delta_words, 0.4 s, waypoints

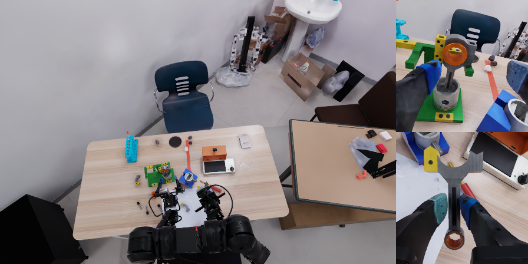R 21 1094 265, -16 70 70, 85 -27 46, 13. L -185 1102 350, -14 -5 99, 97 -21 12, 69. Camera 1251, -2 87 50, 100 2 0

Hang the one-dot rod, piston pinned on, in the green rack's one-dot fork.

R right 4 up 16 away 7 tipaway 13 ccw 10 tipright 6 close 13 L right 22 up 12 near 15 tipnear 10 cw 4 tipright 14 open 1
